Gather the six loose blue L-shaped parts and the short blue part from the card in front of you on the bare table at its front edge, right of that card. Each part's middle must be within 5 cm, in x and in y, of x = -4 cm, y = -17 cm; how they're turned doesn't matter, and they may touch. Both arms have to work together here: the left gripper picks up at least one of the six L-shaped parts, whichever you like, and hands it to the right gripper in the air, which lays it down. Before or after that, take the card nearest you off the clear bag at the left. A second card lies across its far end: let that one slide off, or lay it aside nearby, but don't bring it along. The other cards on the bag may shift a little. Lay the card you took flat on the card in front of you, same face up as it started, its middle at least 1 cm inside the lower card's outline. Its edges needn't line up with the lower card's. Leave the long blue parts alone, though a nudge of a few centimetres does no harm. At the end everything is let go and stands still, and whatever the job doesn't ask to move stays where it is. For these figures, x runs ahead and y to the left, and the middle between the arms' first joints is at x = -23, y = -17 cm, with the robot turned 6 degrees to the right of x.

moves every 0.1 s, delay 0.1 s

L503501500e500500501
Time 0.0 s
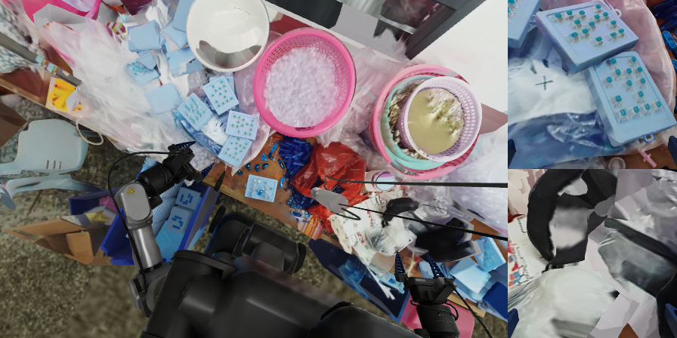C586 R639713189508560579600498492101e570666115 L453714279563556554566500425101e431666182

L510503500498502499500e500501504
L520506500494504499500e500503509
L530508500492505499500e499504513
L539509499491506499500e500504515
L545511497489508499500e500505519
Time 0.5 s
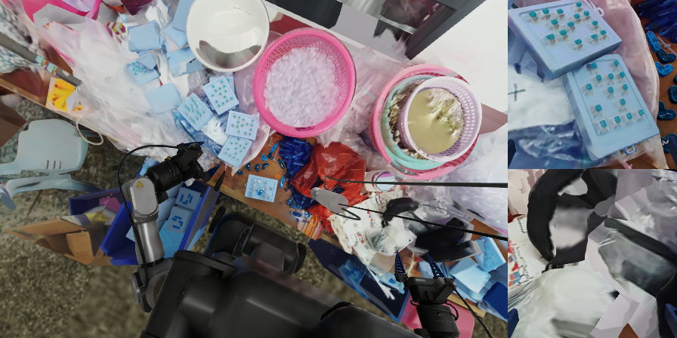C586 R639713189508560579600498492101e570666115 L462717278566560546562491422101e431667185

L549512495488509501500e500505523
L550512493487508503500e501505525
L550512490487508504500e502505526
L548511488488508506500e502504528
L544511487489508509500e503503530
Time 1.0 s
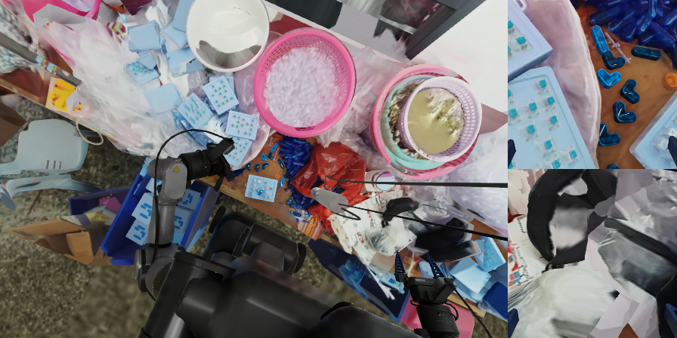C586 R639713189508560579600498492101e570666115 L485724274567571522554474420101e432669197

L539510487490507511500e503502531
L534509488492505512500e504500531
L528509489494503513500e504499529
L523508490496502514500e504498528
L518506493499501514500e504497527
